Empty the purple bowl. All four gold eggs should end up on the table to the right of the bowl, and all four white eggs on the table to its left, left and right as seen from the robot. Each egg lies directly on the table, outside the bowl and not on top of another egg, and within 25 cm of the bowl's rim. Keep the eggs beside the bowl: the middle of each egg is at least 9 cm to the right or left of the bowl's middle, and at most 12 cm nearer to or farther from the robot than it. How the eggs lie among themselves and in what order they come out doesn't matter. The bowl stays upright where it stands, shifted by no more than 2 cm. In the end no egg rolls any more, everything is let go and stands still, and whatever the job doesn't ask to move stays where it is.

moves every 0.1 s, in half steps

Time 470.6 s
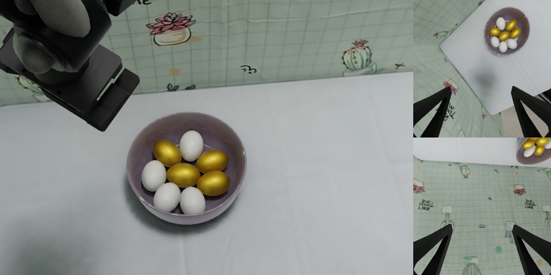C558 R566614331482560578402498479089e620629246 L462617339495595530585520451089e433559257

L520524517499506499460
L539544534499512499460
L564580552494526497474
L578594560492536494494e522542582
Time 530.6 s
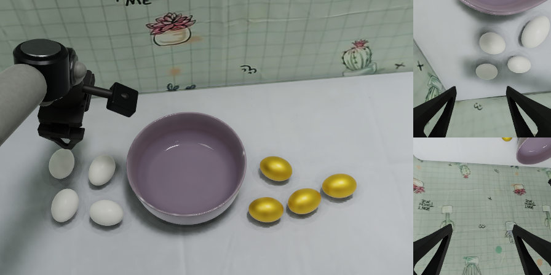C558 R566614331482560578402498479089e620629246 L441682371488599500495500400074e439594288

hold
hold
hold
hold
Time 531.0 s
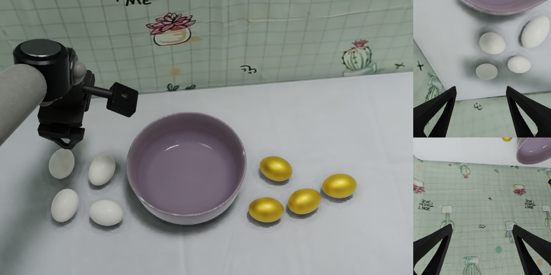C558 R566614331482560578402498479089e620629246 L441682371488599500495500400074e439594288

done
